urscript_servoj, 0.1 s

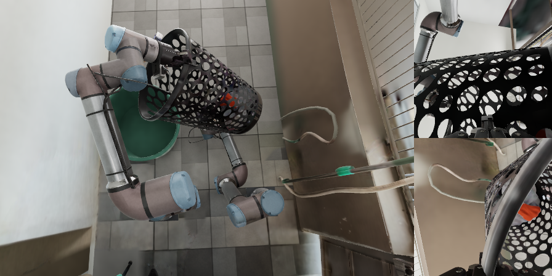R joints 103 -93 -66 -114 43 21, -544 -69 940, -14 72 -68, -15 -70 -70, 8. L joints -73 66 -59 -112 95 -22, -531 -3 410, 22 16 96, 6 98 -17, 0. Camera -41 -32 1731, -25 1 -97, 4 100 0
servoj([1.8038, -1.6304, -1.1520, -1.9895, 0.7588, 0.3649]) # right
rq_move(232) # right
servoj([-1.2747, 1.1535, -1.0306, -1.9605, 1.6564, -0.3769]) # left
rq_move(255) # left

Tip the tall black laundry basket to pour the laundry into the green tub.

servoj([2.0418, -1.6365, -1.2430, -2.1740, 0.6329, 0.6182]) # right
rq_move(255) # right
servoj([-1.2785, 1.1384, -0.9895, -1.9519, 1.6297, -0.3752]) # left
rq_move(254) # left
